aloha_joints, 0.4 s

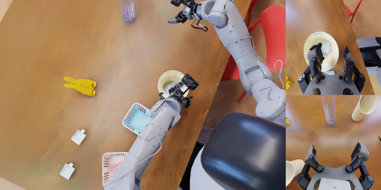R joints -66 -57 111 -85 -54 -29 61, 539 -484 223, 78 13 -61, 17 -99 0, 121. L joints 16 -84 6 -89 31 -11 -38, 283 -210 164, -4 -67 -74, -99 12 -5, 64. Camera 288 103 1368, 11 -16 -98, -81 -59 0
[0.283, -1.460, 0.096, -1.557, 0.540, -0.186, -0.658, 0.53, -1.160, -1.000, 1.934, -1.492, -0.941, -0.498, 1.067, 1.00]

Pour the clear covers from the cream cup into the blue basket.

[0.298, -1.464, 0.093, -1.544, 0.554, -0.192, -0.653, 0.55, -1.160, -1.000, 1.934, -1.492, -0.941, -0.498, 1.067, 1.00]
